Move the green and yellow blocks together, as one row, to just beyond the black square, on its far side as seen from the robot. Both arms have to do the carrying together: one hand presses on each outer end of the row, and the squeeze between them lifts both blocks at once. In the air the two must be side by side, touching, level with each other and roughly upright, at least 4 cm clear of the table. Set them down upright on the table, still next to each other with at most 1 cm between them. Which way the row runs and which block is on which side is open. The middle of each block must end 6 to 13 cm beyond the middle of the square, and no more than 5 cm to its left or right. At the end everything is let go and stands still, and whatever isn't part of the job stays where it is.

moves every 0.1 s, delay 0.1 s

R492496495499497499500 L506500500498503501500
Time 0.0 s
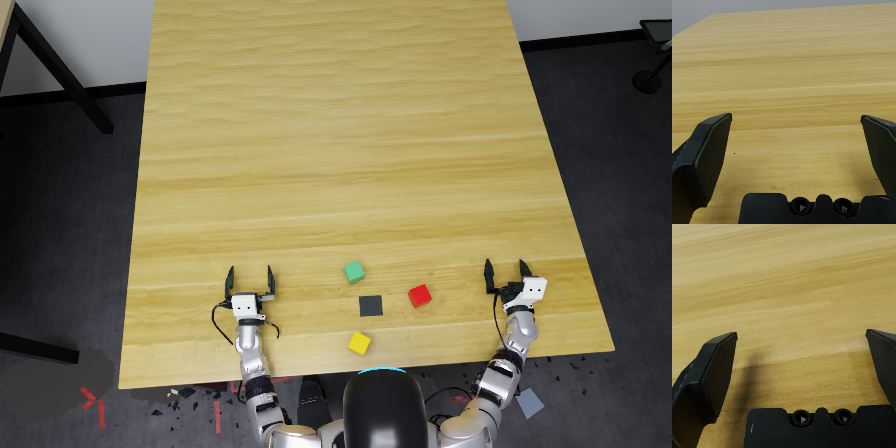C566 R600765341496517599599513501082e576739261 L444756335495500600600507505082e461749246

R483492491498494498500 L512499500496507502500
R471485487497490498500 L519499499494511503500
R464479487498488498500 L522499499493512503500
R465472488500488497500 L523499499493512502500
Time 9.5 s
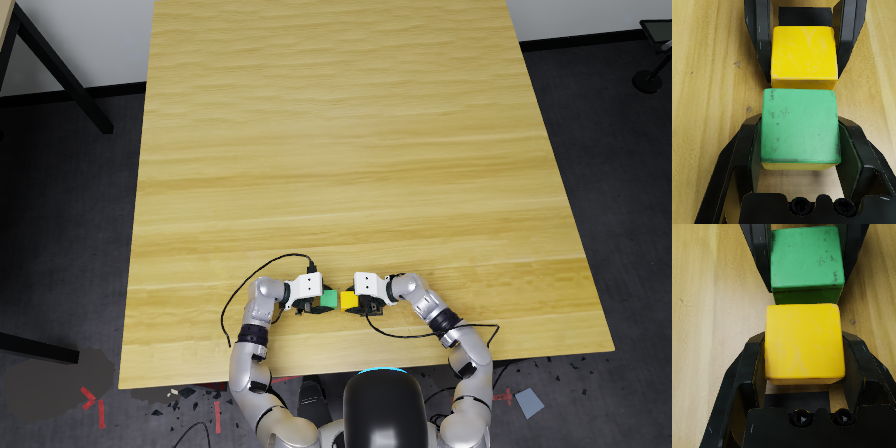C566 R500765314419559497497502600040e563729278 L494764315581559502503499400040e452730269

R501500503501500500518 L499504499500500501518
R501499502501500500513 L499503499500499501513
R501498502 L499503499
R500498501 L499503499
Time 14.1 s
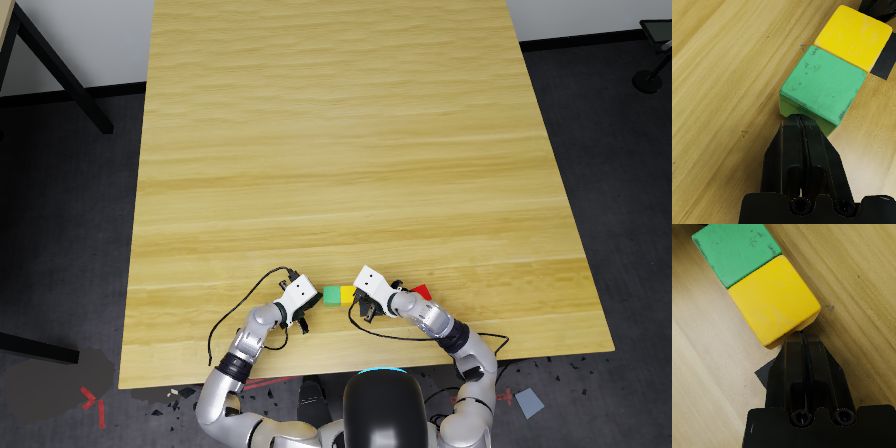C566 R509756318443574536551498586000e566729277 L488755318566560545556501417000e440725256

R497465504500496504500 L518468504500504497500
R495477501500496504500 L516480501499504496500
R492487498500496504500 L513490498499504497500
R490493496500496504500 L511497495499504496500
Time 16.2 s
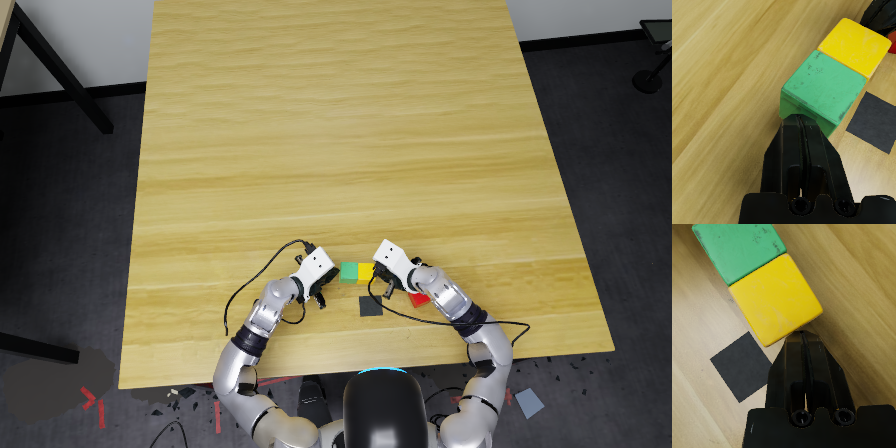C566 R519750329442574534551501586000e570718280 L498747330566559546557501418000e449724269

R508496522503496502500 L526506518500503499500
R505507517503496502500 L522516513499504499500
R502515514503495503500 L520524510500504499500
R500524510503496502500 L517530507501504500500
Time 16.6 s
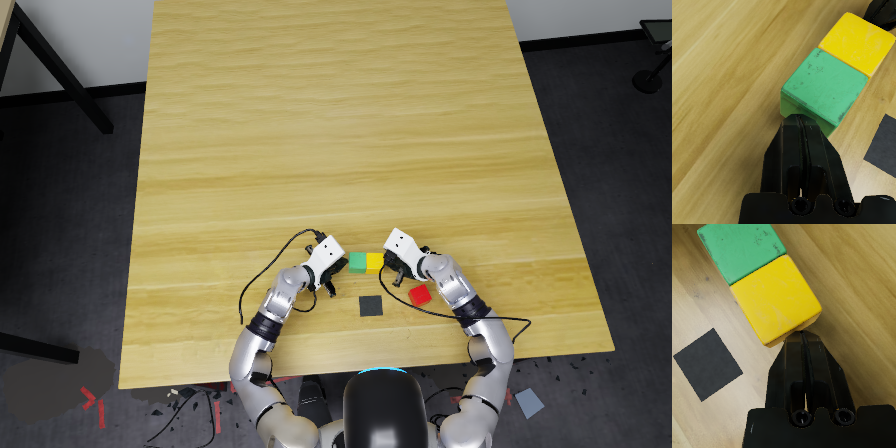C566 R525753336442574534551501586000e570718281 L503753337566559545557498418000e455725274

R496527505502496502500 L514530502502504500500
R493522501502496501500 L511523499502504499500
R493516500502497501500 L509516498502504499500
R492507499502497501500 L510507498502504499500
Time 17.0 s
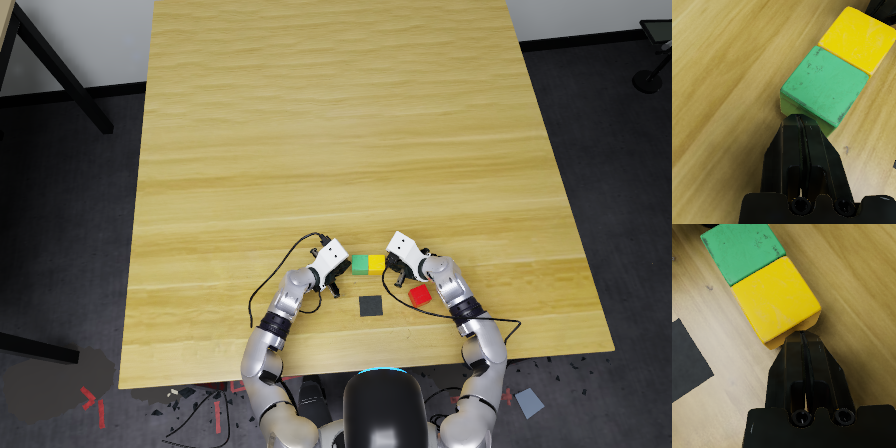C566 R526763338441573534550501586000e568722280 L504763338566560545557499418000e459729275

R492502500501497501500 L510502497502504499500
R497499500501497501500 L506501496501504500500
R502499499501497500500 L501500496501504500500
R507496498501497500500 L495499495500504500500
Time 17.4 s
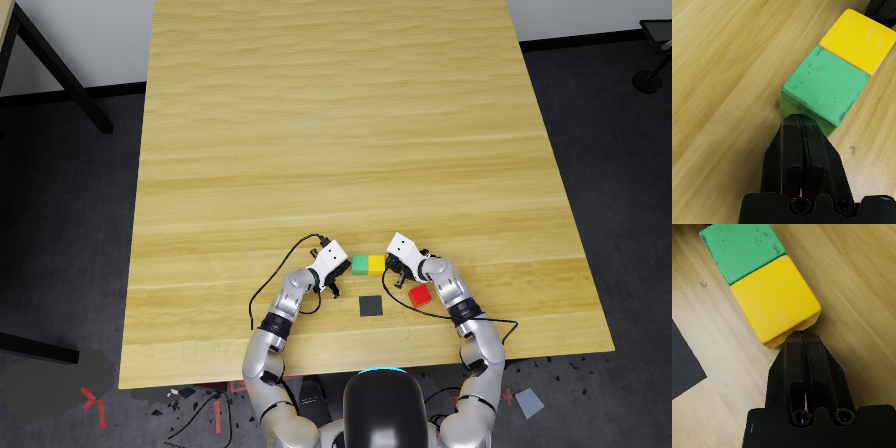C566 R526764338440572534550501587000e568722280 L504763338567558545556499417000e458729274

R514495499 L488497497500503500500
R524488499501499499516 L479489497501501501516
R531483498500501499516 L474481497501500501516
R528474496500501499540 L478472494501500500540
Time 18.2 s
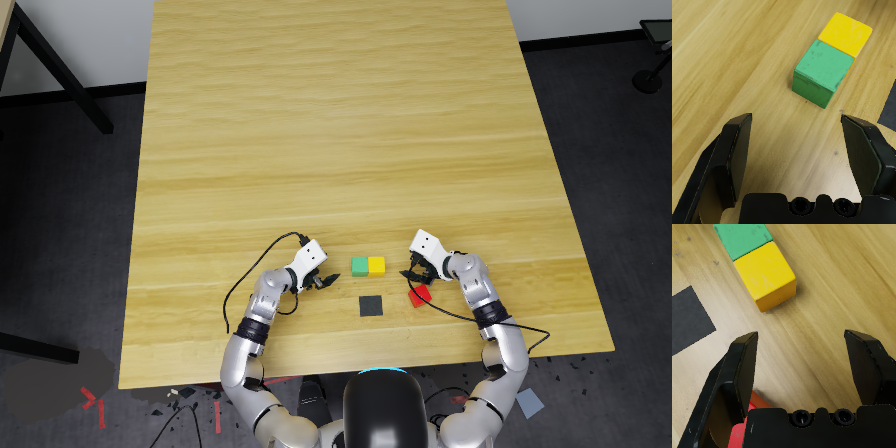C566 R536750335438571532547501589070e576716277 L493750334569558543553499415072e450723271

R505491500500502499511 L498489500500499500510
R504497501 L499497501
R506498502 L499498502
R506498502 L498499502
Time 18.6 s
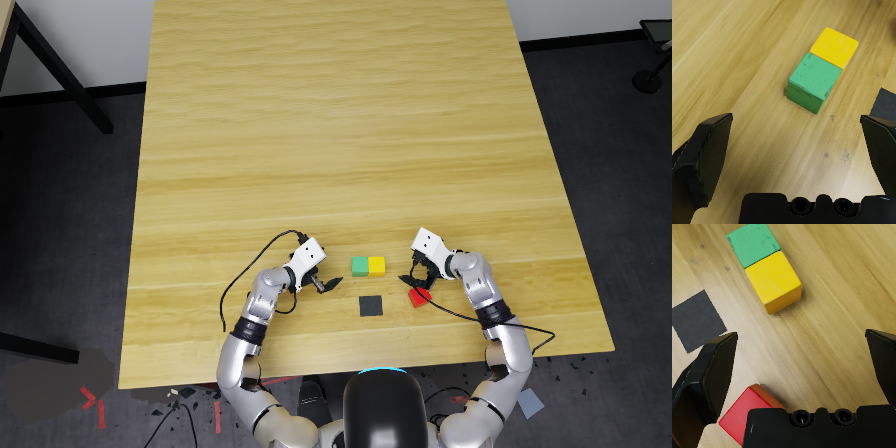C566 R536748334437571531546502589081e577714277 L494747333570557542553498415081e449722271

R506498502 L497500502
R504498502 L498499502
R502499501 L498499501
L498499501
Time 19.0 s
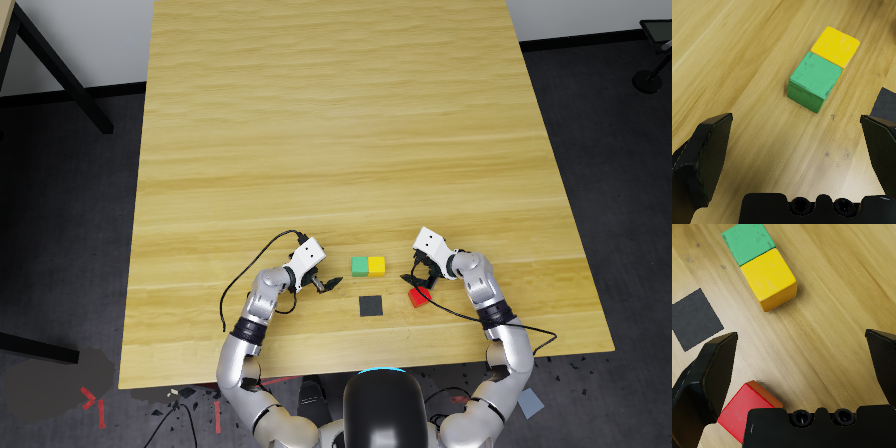C566 R537747335438572533547501588081e577714277 L493748334569558543553498415081e449722271

hold
hold
hold
hold
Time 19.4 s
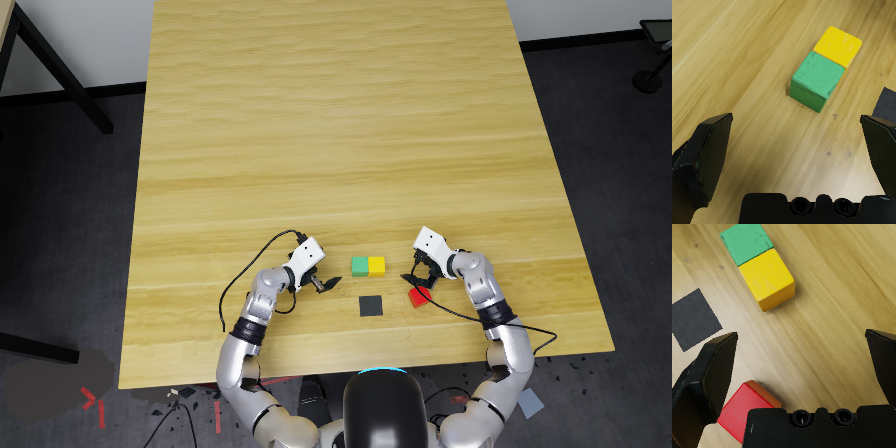C566 R537747335439572533548500588081e577714277 L493747334569558543554499416081e448722271

hold
hold
hold
hold
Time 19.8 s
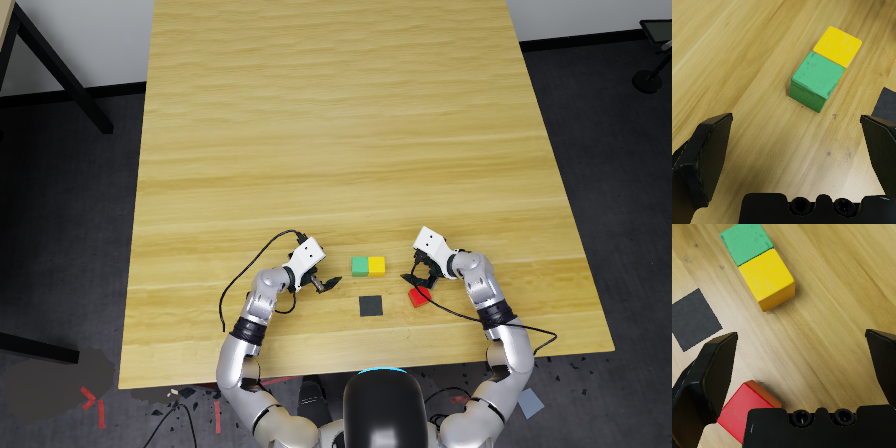C566 R537747335439572533548500588081e577714277 L493747334569558543554499416081e448722271

hold
hold
hold
hold
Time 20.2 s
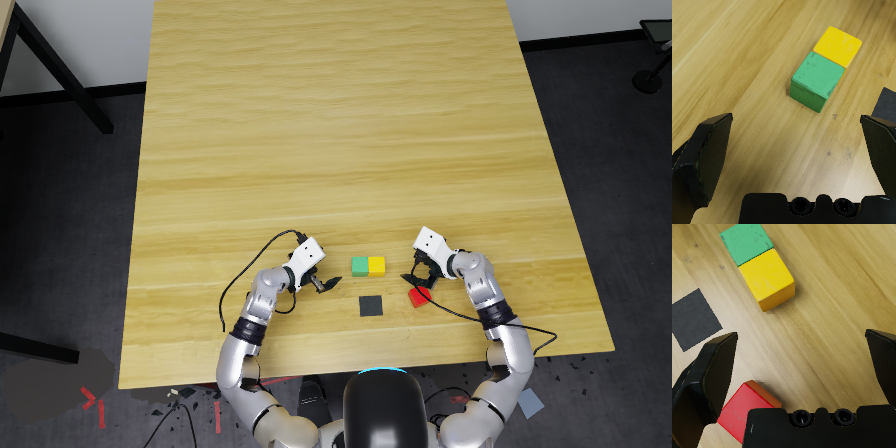C566 R537747335439572533548500588081e577714277 L493747334569558543554499416081e448722271

hold
hold
hold
hold
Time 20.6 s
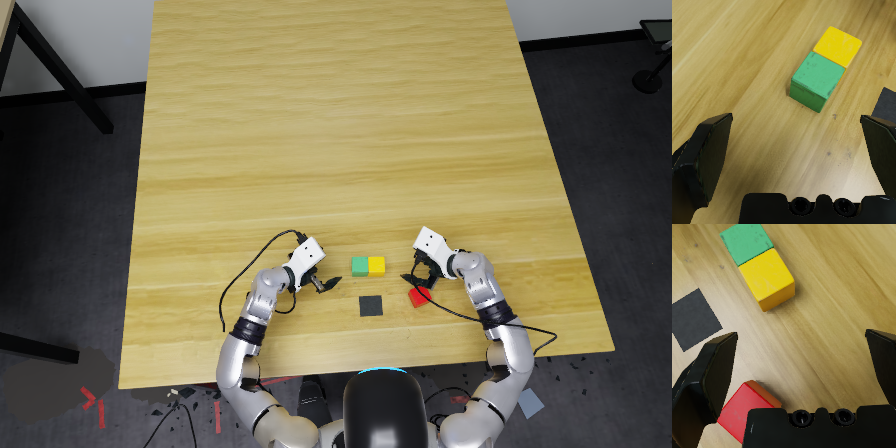C566 R537747335439572533548500588081e577714277 L493747334569558543554499416081e448722271

done
